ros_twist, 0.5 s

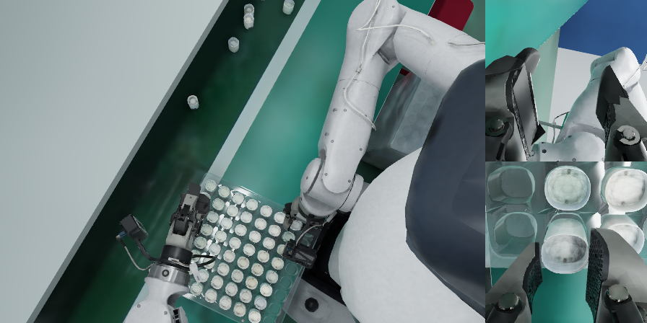R 154 29 69, -2 34 -94, 100 9 1, 28. L 381 86 275, 25 -94 -24, 15 -21 97, 33. Camera 266 103 1011, 9 -16 -98, -88 -48 0

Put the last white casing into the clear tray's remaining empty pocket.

right_twist: {linear: {x: 0.000, y: 0.000, z: -0.029}, angular: {x: 0.00, y: 0.00, z: 0.00}}
right_gripper: {position: 0.000}
left_twist: {linear: {x: 0.000, y: 0.000, z: 0.000}, angular: {x: 0.00, y: 0.00, z: 0.00}}
left_gripper: {position: 0.033}
